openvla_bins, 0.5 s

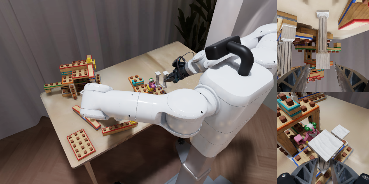R 163 -72 1197, -66 30 69, 38 -65 65, 19. L -279 24 1144, -74 -22 64, -63 55 -55, 44. Camera 957, 0 -70 -71

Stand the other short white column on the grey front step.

121 139 133 128 128 128 0 127 130 132 130 126 130 126
